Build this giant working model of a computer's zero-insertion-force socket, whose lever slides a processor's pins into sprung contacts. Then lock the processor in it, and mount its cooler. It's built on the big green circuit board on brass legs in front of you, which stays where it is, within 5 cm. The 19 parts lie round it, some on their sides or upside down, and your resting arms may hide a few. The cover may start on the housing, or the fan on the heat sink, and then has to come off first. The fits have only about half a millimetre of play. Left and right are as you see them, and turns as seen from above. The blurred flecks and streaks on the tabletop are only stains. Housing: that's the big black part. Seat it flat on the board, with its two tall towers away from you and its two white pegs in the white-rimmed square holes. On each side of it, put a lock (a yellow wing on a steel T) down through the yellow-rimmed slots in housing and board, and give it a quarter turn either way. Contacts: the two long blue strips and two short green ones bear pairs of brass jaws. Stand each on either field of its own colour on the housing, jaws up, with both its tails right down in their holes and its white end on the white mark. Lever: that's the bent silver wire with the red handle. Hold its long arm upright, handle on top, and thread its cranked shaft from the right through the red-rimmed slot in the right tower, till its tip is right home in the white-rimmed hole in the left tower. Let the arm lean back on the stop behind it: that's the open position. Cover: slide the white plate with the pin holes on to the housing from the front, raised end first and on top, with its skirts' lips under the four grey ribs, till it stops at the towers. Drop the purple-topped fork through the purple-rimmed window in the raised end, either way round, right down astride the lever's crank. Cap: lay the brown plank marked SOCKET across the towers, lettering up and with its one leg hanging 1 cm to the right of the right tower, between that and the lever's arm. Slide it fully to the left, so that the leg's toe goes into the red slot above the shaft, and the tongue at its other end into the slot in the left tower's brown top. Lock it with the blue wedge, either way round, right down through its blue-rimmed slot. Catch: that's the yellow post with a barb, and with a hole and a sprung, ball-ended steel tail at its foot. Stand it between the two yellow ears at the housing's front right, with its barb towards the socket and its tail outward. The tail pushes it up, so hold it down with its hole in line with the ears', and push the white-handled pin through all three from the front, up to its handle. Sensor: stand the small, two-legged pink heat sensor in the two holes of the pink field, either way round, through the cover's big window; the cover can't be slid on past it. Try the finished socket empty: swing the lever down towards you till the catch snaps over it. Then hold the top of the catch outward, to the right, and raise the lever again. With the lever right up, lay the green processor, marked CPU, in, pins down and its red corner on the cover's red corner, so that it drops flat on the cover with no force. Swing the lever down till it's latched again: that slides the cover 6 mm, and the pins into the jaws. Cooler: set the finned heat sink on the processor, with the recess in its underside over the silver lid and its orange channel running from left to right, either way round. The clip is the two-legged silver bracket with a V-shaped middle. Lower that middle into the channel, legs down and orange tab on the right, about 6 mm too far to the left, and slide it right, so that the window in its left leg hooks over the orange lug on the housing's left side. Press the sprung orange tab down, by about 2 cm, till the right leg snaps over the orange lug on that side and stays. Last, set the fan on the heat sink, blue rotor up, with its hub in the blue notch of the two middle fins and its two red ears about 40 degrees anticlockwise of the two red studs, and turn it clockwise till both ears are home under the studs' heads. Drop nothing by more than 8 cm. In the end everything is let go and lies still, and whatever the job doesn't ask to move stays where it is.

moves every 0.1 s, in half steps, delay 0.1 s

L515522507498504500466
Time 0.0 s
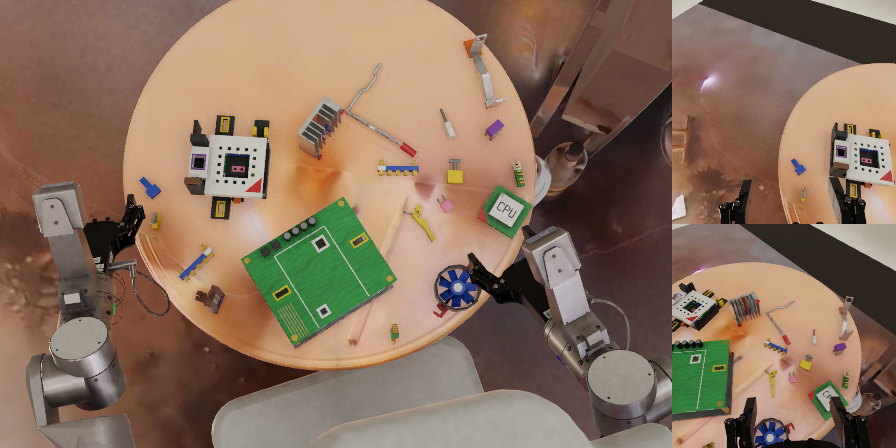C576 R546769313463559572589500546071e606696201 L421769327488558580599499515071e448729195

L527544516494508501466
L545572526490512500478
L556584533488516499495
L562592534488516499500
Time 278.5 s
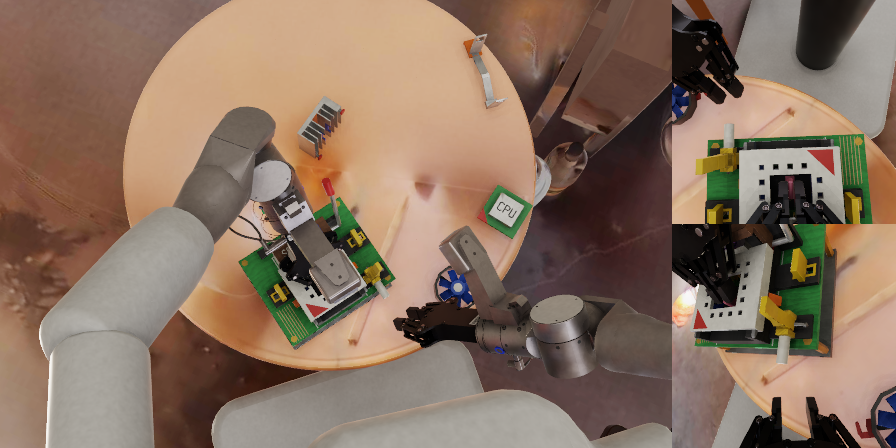C576 R519812294431571515565550557023e618706271 L492802306527587459416500445005e446694277

L498504500
L498504500
hold
L500500500
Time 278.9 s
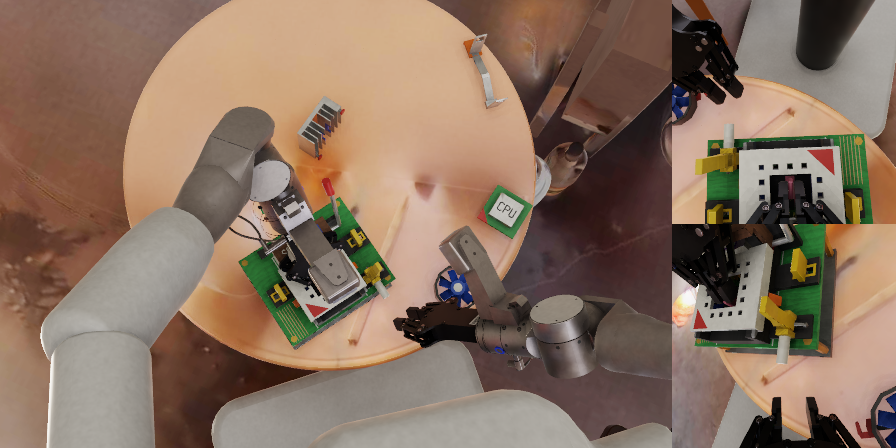C576 R519812294431571515565550557023e618706271 L492802306528587459416501445005e446694276

hold
hold
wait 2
L500498500
L500496500
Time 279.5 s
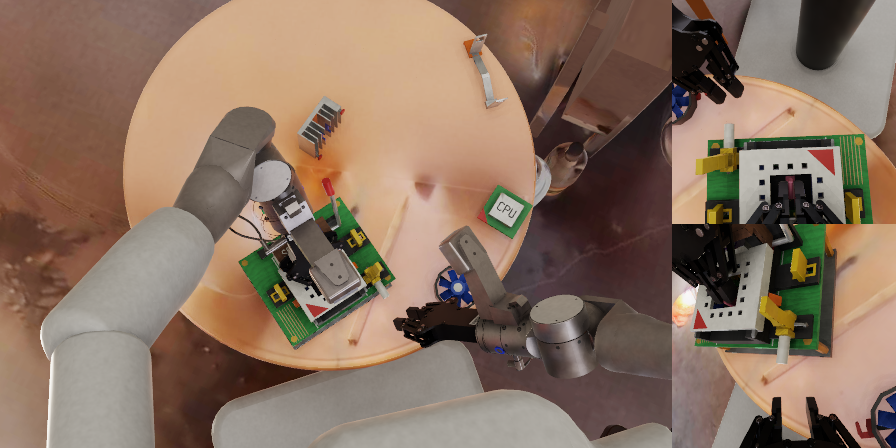C576 R519812294431571515565550557023e618706271 L492802306527587459416500445005e446694277

L498496500
L498496500500498500496
L498500500
L498504500
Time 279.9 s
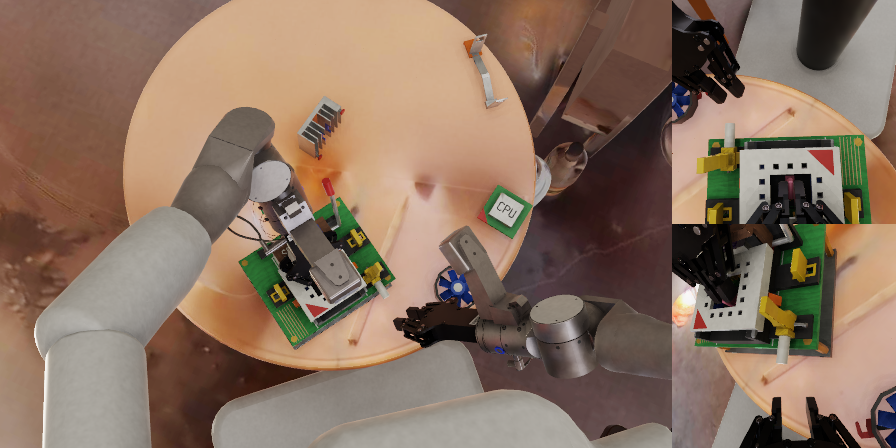C576 R519812294431571515565550557023e618706271 L492802306528587459417500444005e445694277

L498506500
L498506500
L500506500
L500506500
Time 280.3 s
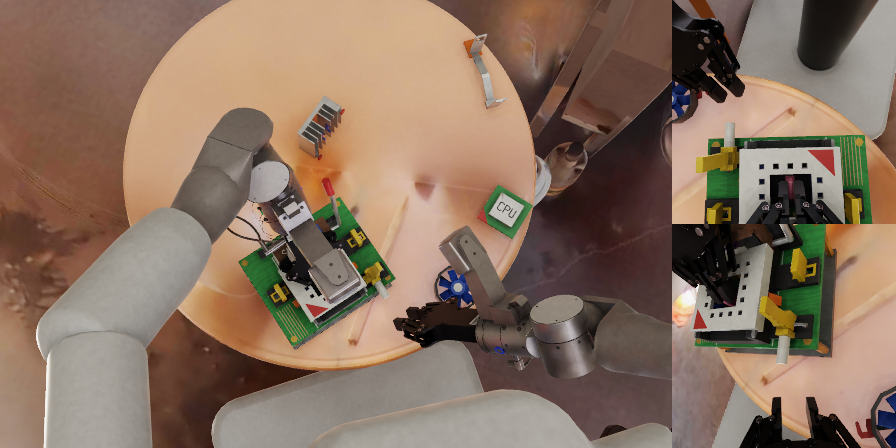C576 R519812294431571515565550557023e618706271 L492802306528587459417501444005e445694276

L498506500
L500500500
hold
hold
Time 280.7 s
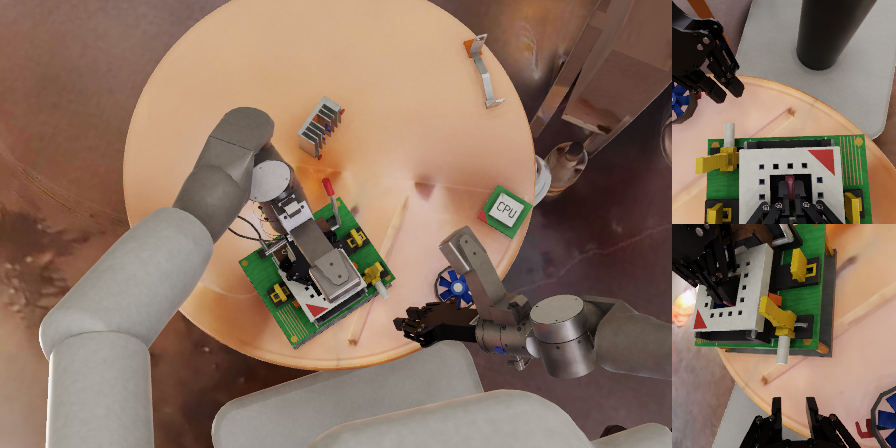C576 R519812294431571515565550557023e618706271 L492802306528587459417500444005e446694276

hold
hold
L500498500
L500496500
hold
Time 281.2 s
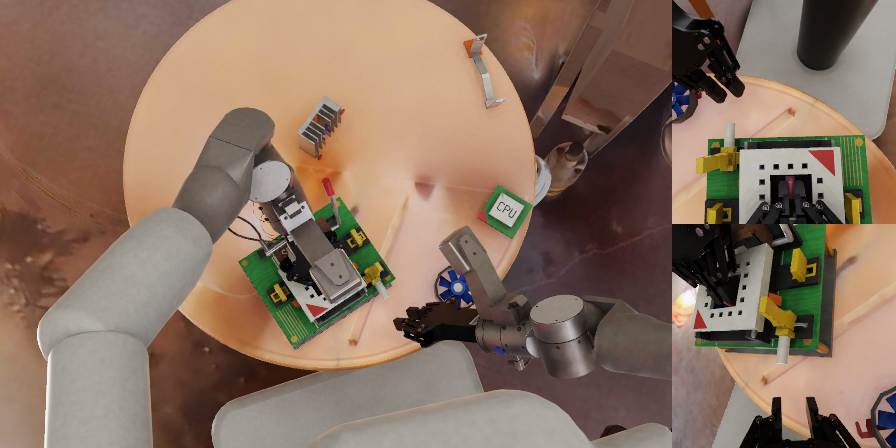C576 R519812294431571515565550557023e618706271 L492802306528587459417500444005e446694277

L498498500498502498496
L498500500
L498504500
L498506500
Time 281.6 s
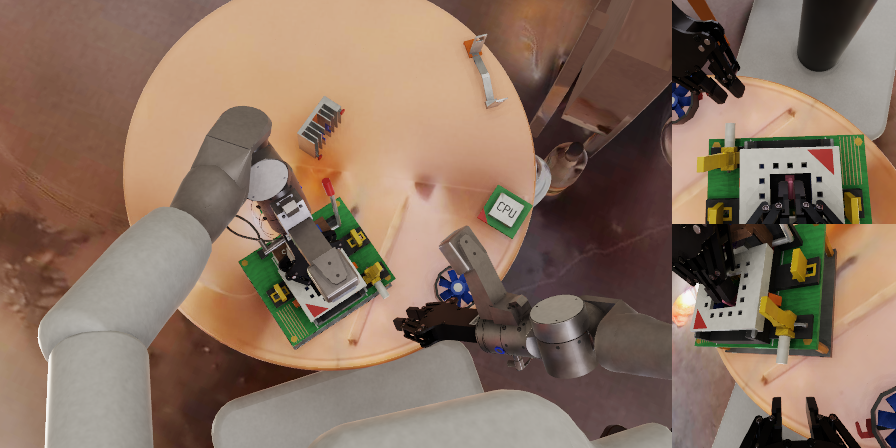C576 R519812294431571515565550557023e618706271 L492802306529586459417501444005e446694276

L498506500
L500506500
L498506500
L500500500
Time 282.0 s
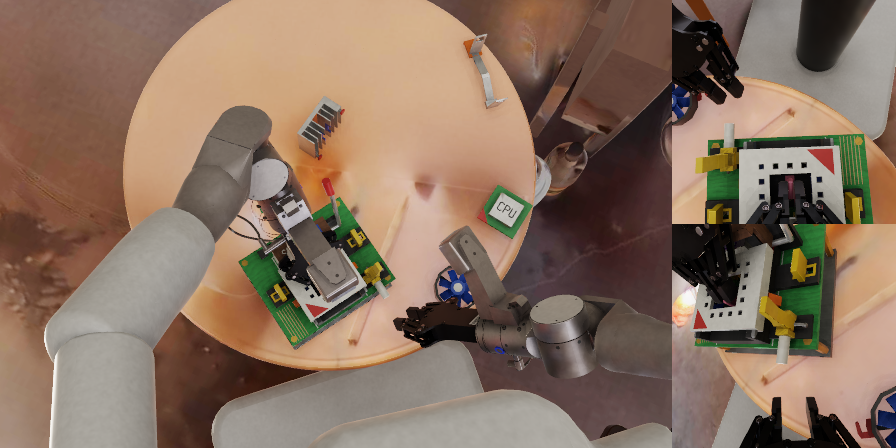C576 R519812294431571515565550557023e618706271 L492802306528586458416501445005e447695276

hold
hold
hold
hold
